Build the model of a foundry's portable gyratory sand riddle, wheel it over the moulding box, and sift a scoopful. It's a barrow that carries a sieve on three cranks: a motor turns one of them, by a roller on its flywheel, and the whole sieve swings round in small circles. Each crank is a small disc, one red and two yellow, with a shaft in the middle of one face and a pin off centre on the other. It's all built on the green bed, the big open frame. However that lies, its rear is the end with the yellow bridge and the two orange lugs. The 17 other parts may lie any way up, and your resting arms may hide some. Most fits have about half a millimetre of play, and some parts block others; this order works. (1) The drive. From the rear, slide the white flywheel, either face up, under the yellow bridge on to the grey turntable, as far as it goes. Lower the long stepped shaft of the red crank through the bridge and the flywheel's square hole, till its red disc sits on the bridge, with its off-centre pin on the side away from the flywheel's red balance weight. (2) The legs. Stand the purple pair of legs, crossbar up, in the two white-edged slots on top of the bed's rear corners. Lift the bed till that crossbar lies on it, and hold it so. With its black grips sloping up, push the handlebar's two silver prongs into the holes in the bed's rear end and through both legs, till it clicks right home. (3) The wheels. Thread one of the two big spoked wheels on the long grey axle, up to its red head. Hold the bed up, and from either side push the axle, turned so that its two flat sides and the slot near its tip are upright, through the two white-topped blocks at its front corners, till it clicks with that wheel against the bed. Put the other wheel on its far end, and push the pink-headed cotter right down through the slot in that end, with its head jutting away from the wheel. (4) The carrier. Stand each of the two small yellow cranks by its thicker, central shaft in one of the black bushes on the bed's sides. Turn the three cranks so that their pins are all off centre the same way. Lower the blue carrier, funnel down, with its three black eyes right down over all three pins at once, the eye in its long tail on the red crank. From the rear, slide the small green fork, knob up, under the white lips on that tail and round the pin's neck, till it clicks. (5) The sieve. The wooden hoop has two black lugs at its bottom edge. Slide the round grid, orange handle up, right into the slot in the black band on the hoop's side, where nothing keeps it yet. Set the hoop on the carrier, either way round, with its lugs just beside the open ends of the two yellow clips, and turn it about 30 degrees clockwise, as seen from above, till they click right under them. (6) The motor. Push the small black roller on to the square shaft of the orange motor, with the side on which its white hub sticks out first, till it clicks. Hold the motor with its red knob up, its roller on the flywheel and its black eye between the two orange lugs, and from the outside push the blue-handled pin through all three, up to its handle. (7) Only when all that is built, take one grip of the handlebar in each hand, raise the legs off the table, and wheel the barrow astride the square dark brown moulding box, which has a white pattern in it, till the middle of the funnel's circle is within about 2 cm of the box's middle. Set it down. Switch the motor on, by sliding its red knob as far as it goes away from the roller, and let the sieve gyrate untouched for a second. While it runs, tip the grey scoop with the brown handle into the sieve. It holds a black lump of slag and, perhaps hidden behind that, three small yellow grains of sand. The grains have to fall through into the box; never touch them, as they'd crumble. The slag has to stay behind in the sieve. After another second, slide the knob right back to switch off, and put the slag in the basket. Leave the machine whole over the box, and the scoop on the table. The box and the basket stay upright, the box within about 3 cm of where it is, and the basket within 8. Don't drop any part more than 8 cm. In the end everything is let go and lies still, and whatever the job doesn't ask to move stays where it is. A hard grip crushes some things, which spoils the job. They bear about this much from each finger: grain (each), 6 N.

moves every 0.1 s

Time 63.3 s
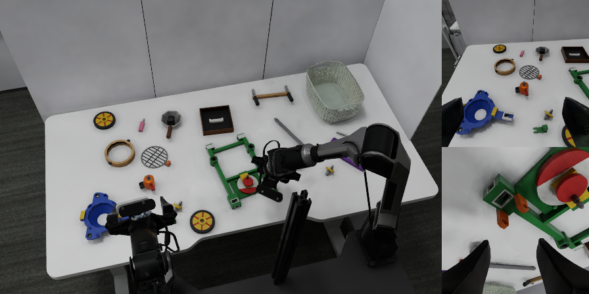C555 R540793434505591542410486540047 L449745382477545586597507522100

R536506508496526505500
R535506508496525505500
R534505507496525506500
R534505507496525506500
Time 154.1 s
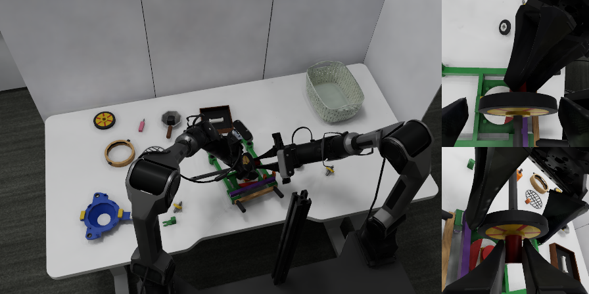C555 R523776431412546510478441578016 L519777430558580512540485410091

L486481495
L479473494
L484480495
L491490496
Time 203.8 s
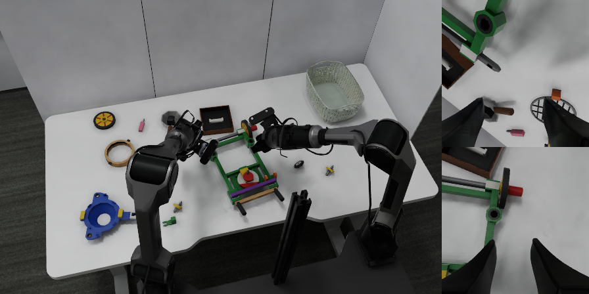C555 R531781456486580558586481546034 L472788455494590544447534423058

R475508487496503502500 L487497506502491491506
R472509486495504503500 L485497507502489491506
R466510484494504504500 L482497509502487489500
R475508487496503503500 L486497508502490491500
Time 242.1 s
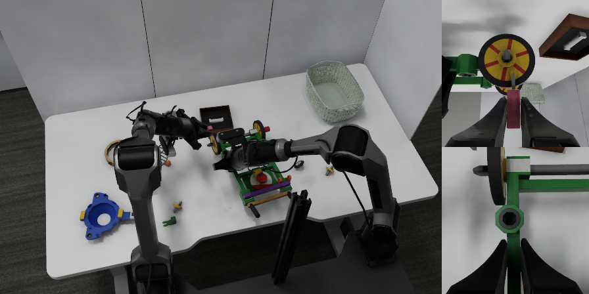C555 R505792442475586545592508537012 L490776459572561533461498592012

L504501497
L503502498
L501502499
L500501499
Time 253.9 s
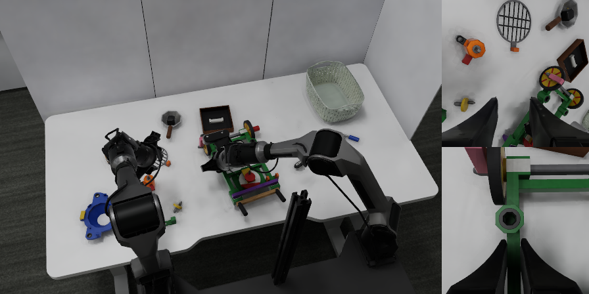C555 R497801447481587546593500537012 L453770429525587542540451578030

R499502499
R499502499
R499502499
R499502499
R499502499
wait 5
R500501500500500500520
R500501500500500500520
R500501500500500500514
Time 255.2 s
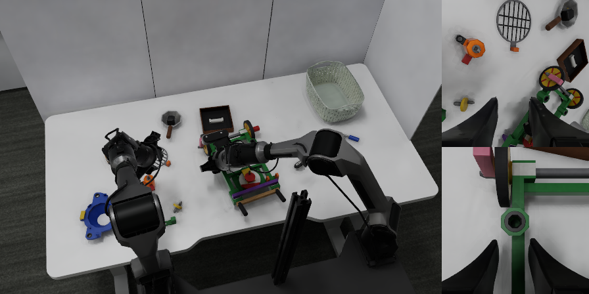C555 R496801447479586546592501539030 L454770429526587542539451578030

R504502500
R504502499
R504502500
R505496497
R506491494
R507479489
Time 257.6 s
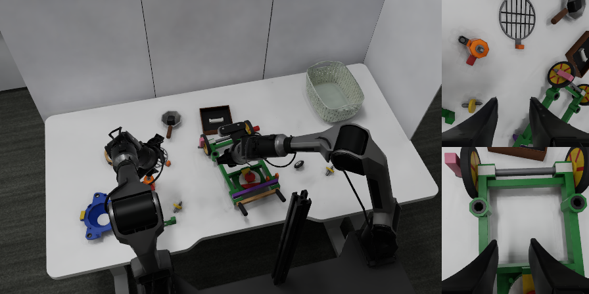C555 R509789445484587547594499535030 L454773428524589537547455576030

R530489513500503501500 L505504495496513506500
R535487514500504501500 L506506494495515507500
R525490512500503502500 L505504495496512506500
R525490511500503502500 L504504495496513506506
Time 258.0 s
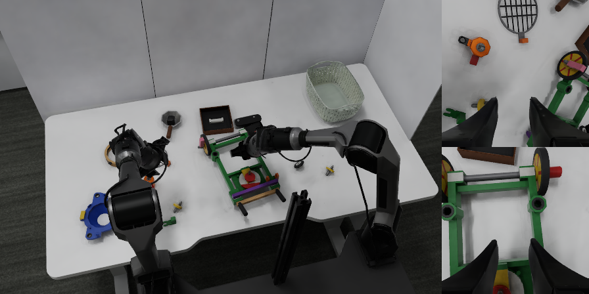C555 R521785449486587547595498530030 L456775427523592531560462570032

R528489512500503502500 L504504495496514507506
R534487514500504502500 L505506494495515507500
R525490512500503502500 L504504494496512506500
R525491511500503502500 L504504495496512506500
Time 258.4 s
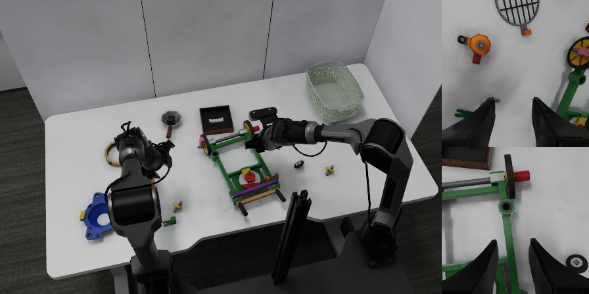C555 R530781452488587548597499526030 L457777426521595524570468564036

R528490512500503502500 L504505495496513507500
R534488514500504502500 L505506494495515507500
R525490512 L503504495496512506500
R525490511501502501500 L503503495496512506500
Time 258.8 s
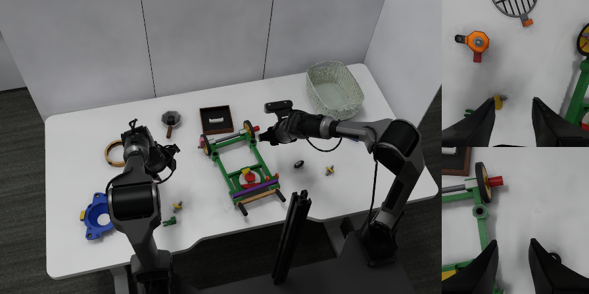C555 R542777456490587548598499522030 L459779424518597517580475555036

R529489512500503501500 L504504495496513507500
R535487514500504501500 L504505494496515508500
R526491511500503501500 L502504495497511506500
R527491511500503501500 L502503495496511506505
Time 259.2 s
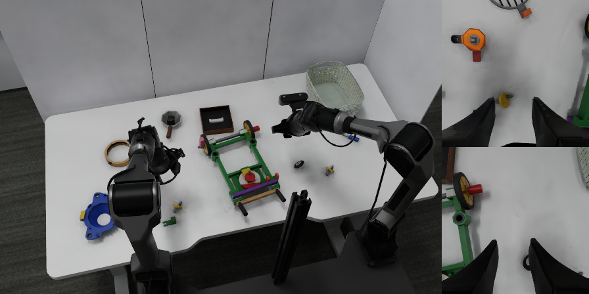C555 R551773459491587548598500518030 L460782423514598512587482545037

R532491512500503500500 L503504495495513507505
R538488514500504500500 L504506494495515508500
R528491510500503500500 L502504496496512506500
R529491509500503500500 L502503496496512506500
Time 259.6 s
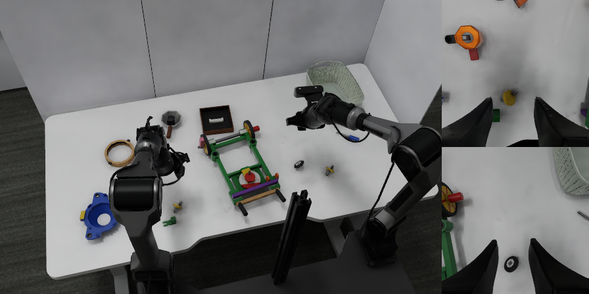C555 R562769463492587548599501515030 L462784422510599506593489535040

R533490511500504500500 L503504495496513507500
R539489513500505500500 L504505494496514508500
R528491510500504500500 L501503496497511507500
R514495506 L502505495495514508500
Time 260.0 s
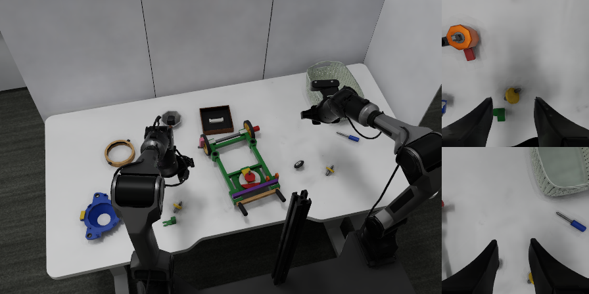C555 R572767465495588548599500510030 L463786420504600502597495523040

R504497504 L504507493494518510500
R501497504 L505509492493521511500
R501497504 L505509492493522512500
R501497504 L505509492492523512500
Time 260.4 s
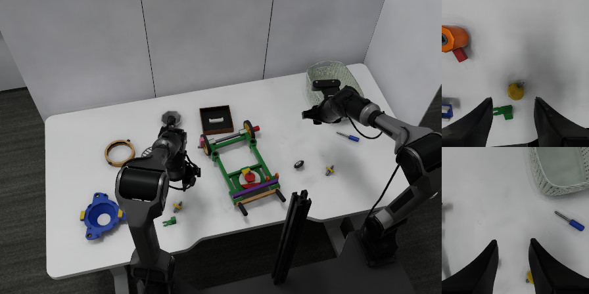C555 R573767465495588547599500510030 L466789418495600495600505504040

R500497504 L505509493493523512500
R499497503 L504508493493522512500
R499498502 L503507495494519511500
L501505495495516510500
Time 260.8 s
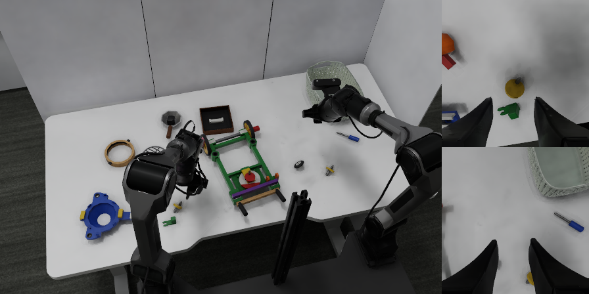C555 R573766466495588548600500510030 L468794415481598490596516477040

L500501498497510507500
L500501498498509506500
L500502497497510506500
L501503497496512507500
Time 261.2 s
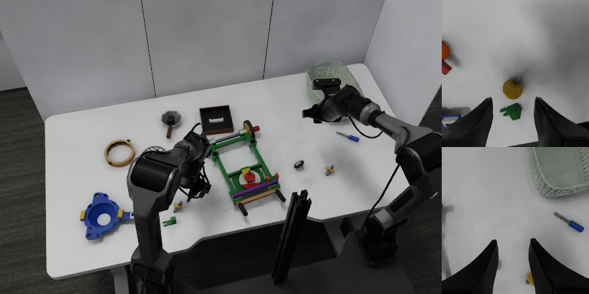C555 R573766466495588548600501510030 L470795415476596490592520467040

L500503496496512508500
L499501497497508506500
L498498499499505504500
L497497499499502503500
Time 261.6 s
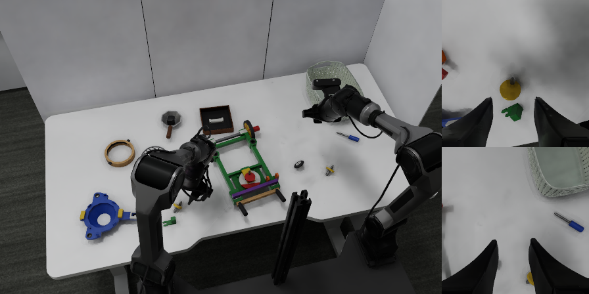C555 R573766466495588548600501510030 L470797414472595489589522460040

L497497499499502503500
L497497499499502503500
L497497499499501503500
L497498500
L499498501
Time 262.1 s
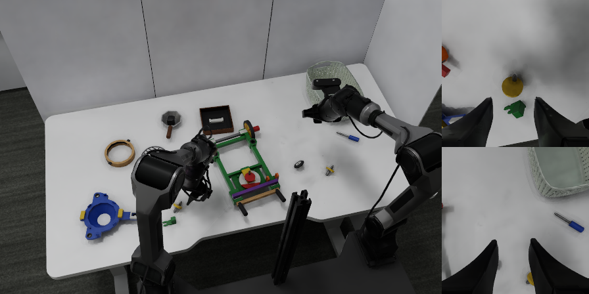C555 R573766466495587548600501510030 L470796413469594488588524458040

hold
hold
hold
hold
L496510499500500499500
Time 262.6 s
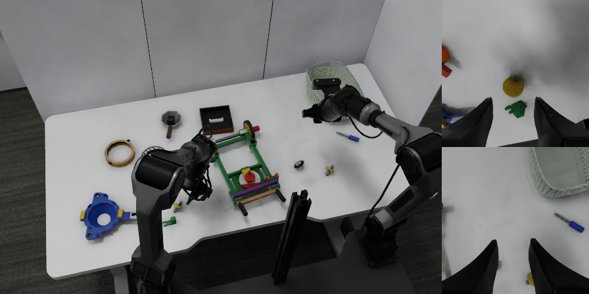C555 R573766466495587548600501510030 L470796414469594489588524458040

L492520498499501499500
L490526497
L490527497
L493522498
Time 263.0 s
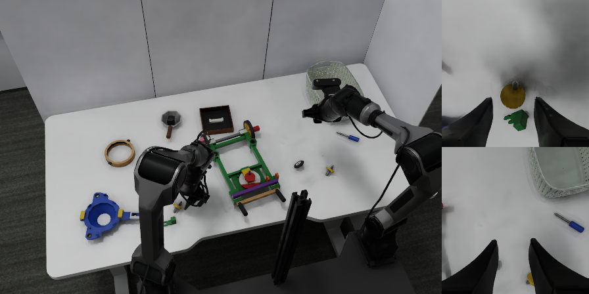C555 R573766466495587548600501510030 L467803413469594488587523457040

L494517499
L496512499
L496510499
L497507499
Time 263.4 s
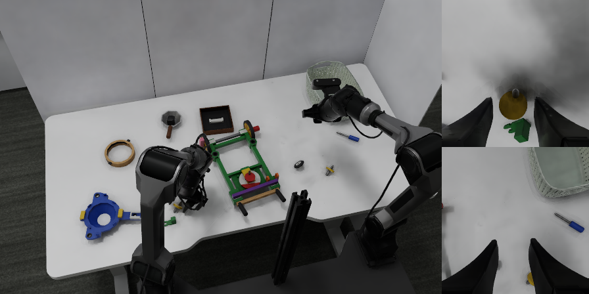C555 R573766466495587548600501510030 L466806412469594488587523456040

L498505499
L499503499
L499503499
L499503499
L499503499
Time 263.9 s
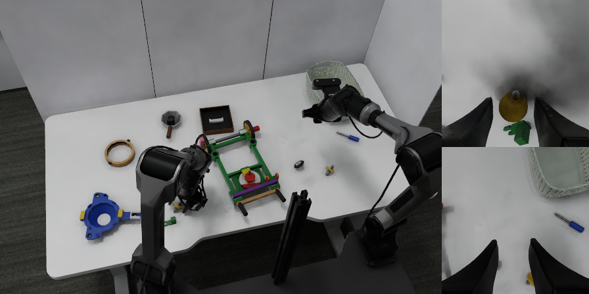C555 R573766466495587548600501510030 L466807412469594488587523456040

L499502499
hold
hold
hold
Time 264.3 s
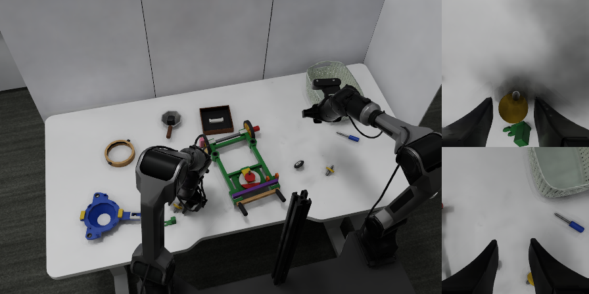C555 R573766466495587548600501510030 L466807412469594488587523457040

hold
hold
L500500500500500500460
L500500500500500500460
L500500500500500500473
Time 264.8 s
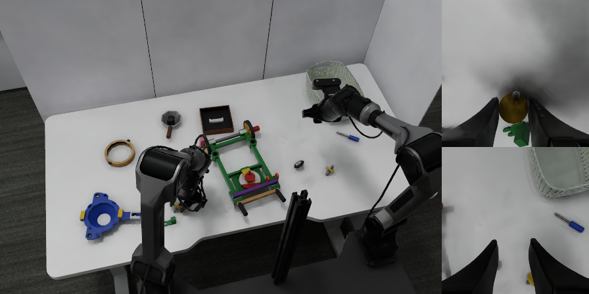C555 R573766466495587548600501510030 L466807412470595488587523457028

L500500500500500500473
L500500500500500500473
L500491499
L500482500
L499475499
L500471499
L501479500
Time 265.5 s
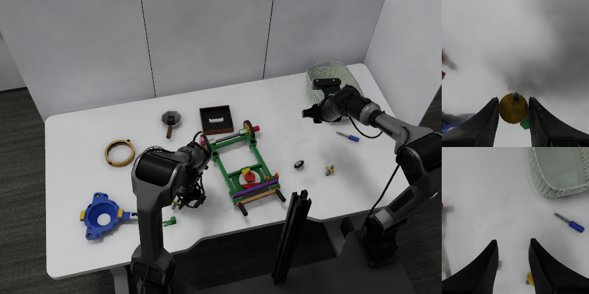C555 R573766466495587548600501510030 L465801412468594489587524457028

L502487500
L502493500
L502495500
L502495501
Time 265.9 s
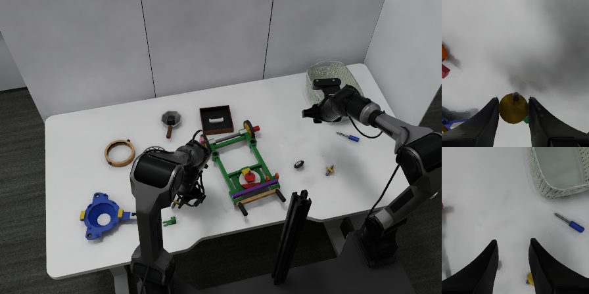C555 R573766466495587548600501510030 L465800412468594488587524456028

L503495501
L502496501
L501498500
hold
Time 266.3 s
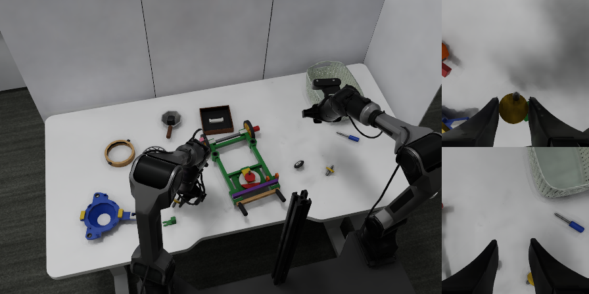C555 R573766466495587548600501510030 L465799412469594488587523457028

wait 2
L500483501507500497490
L500466501514500494490
L503458503519499493490
L506460505519498493490
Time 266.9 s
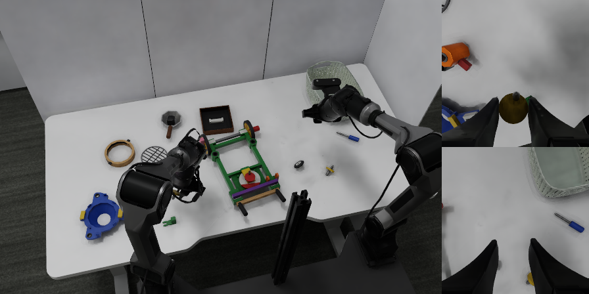C555 R573766466495587548600501510030 L466787414475597504589524461028

L515470513518494493490
L524479520517492494490
L521489518512493496490
L524494523511492496490
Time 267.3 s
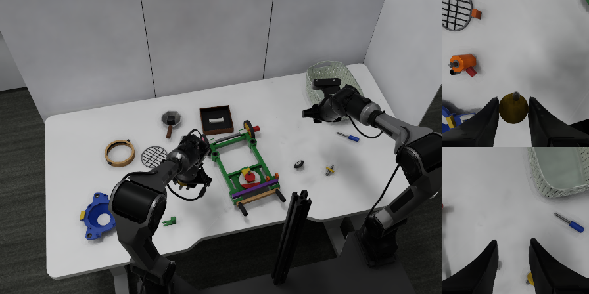C555 R573766466495587548600501510030 L472780418480597516593524473028

L528497528512492497490
L532499533512491497490
L534501534513490496490
L534501535513490496490
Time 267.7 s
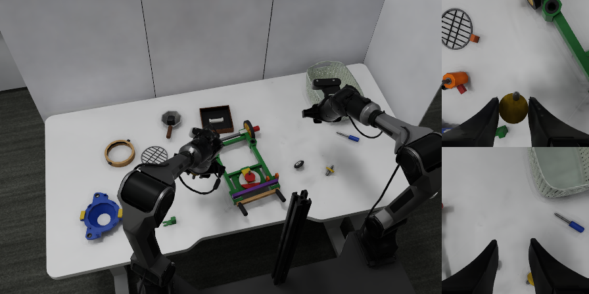C555 R573766466495587548600501510030 L481780427481595525596523486028

L535501534512490496490
L535501535512490496490
L535501535513489496490
L535501534513490496490
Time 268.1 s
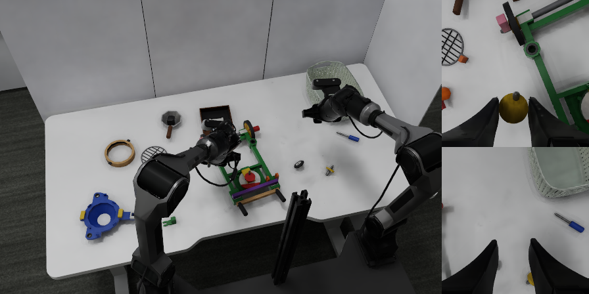C555 R573766466495587548600501510030 L492780437480592534598521502028

L536501534513490496490
L536501534512490496490
L536501533512490496490
L534501532512490497490
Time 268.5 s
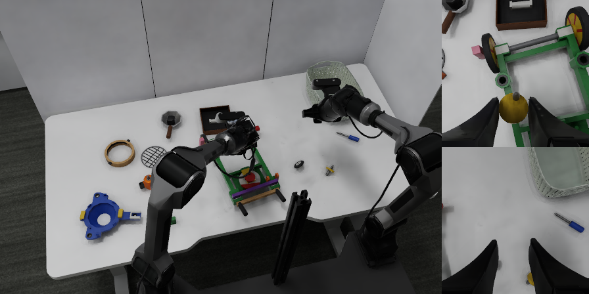C555 R573766466495587548600501510030 L504780448480588543598514516028

L534501531512489497490
L532501530511489498490
L531501529511490498490
L529502527510491498490
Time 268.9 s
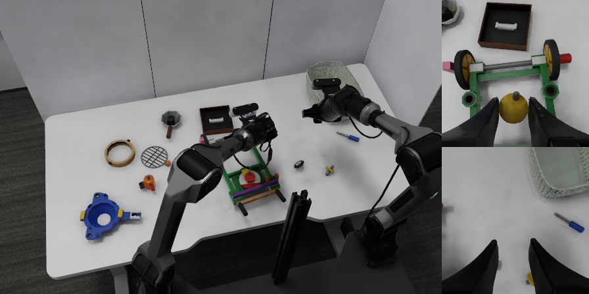C555 R573766466495587548600501510030 L514781458477583550595508529028

L525502523509492498490
L520502519508493499490
L514502514506495500490
L510506510505497500490
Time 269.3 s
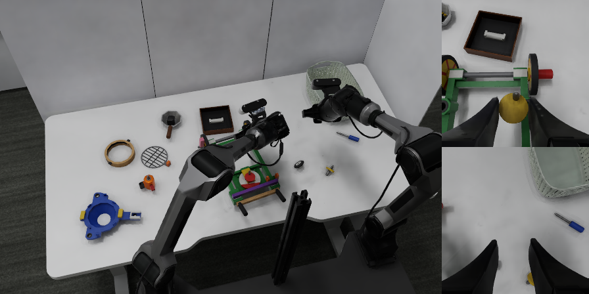C555 R573766466495587548600501510030 L520782464475580554593504537028

L507509507504498501490
L506510506503499501490
L507509506
L507508505503500500490
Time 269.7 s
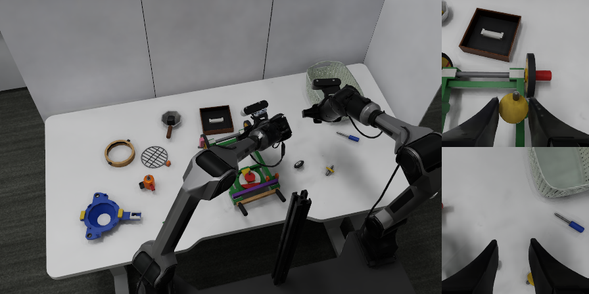C555 R573766466495587548600501510030 L522785465473580554592504540028

L506507505503500500490
L507507505503500500490
L507506505503501500490
L506504504503501500490
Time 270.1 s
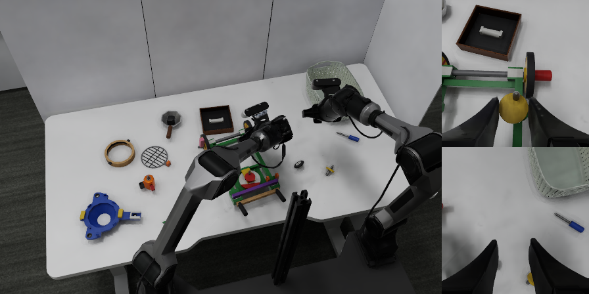C555 R573766466495587548600501510030 L522787466472579555591503541028

L506502504
L505500503
L505500503
L505500503
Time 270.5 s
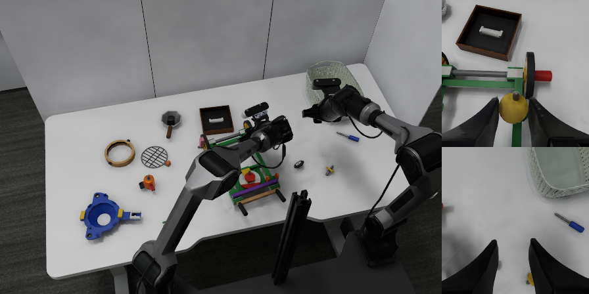C555 R573766466495587548600501510030 L522787466472579555591503542028

L505500503
L504500502
L503500501
L502500501
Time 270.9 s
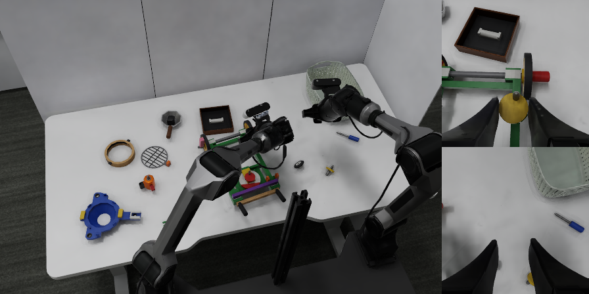C555 R573766466495587548600501510030 L523787466472578556591503541028

hold
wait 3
L501503500499500499490
L501506501498500499490
L501508501497500498490
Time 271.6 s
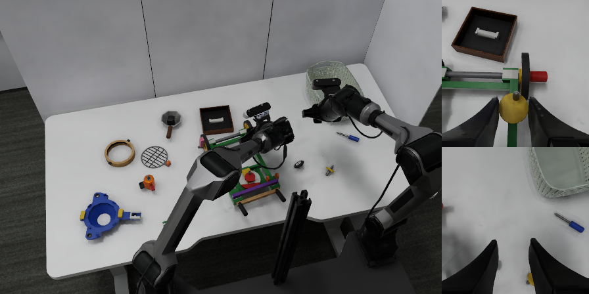C555 R573766466495587548600501510030 L524788467473578557591502540028

L501509500495499498490
L500507500496499498490
L498505499497499499490
L497503499
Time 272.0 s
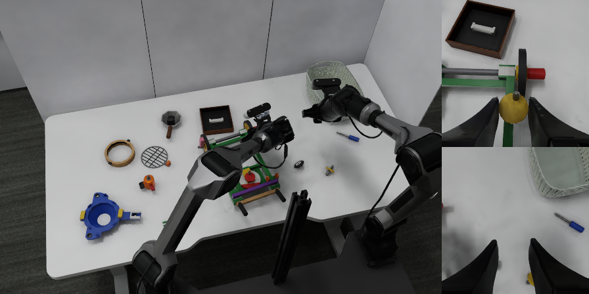C555 R573766466495587548600501510030 L525790467474580555591502540028

L497502499
L497502499
L497502499
L497502499
L498501499
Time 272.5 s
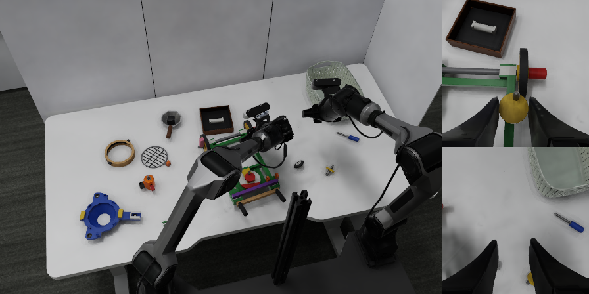C555 R573766466495587548600501510030 L524790467475580554591501541028

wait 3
L500501499
L500502498499501500490
L500502498
L500503498
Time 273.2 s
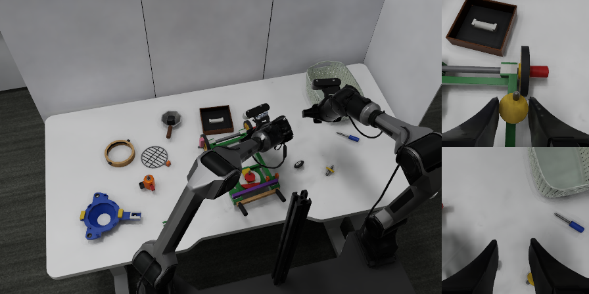C555 R573766466495587548600501510030 L524791466474581553591502541028

L500502499
L500502499
L500503499
L500503499
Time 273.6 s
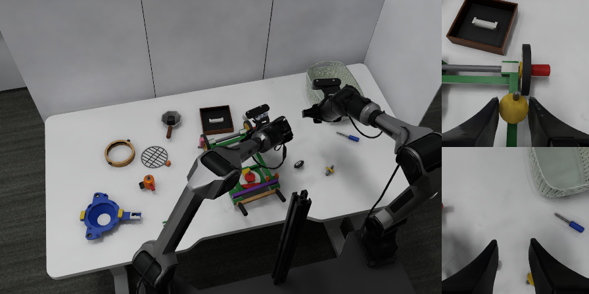C555 R573766466495587548600501510030 L524791466474581553591503540028

L500502500
hold
hold
hold
hold
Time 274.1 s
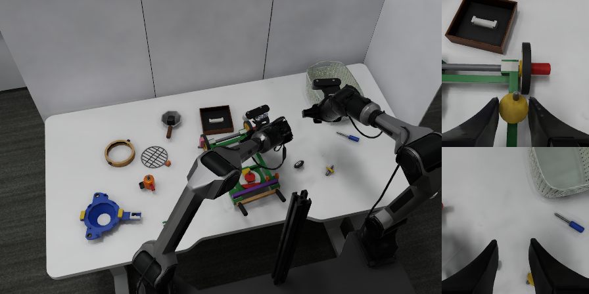C555 R573766466495587548600501510030 L524792466474581553592503540028

hold
L500501500
L500502500
L500504500
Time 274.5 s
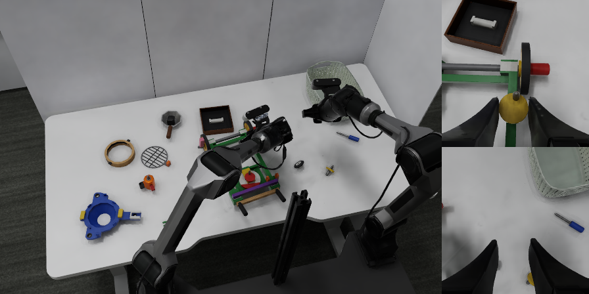C555 R573766466495587548600501510030 L524792466475581553591502540028

L500506500
L500509500
L500510500
L500512499
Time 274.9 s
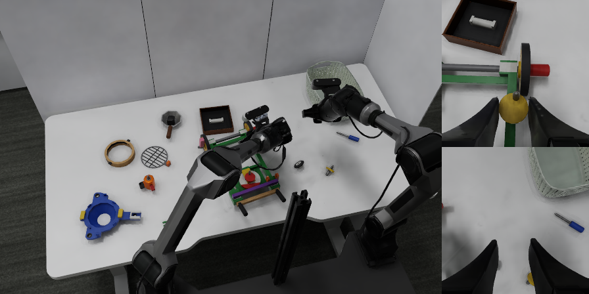C555 R573766466495587548600501510030 L524793466475581553591501541028

L500513498
L500510498
L500507499
L500507498
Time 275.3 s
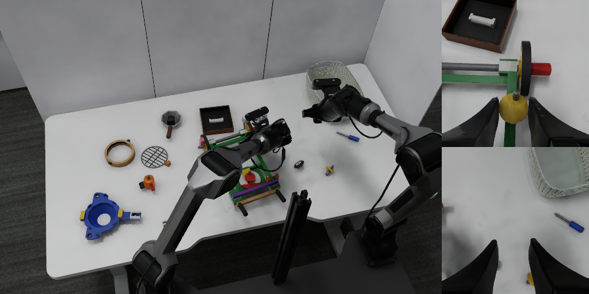C555 R573766466495587548600501510030 L524794466475581554591501540028

L500507498
L500507498
L500507498
L500506498
L500506498
L500505498
L500505498
L500505498
L500505498
L500504498
L501504498502501501490
L502505497505501502490
L502507497507501503490
